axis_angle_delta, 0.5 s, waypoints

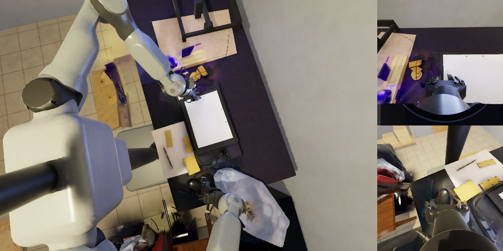R 338 -238 26, -39 15 -91, 35 94 0, 75. L 481 272 64, 49 4 -87, 7 -100 0, 32. Camera 345 -11 989, 3 13 -99, 97 -24 0

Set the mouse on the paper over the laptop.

right position: 0.0 0.1 -0.7; rotation: 0.71 0.65 -0.25 0.2; gripper: 1.5
left position: -2.5 5.2 7.0; rotation: -0.27 -0.64 -0.72 0.7; gripper: 5.0
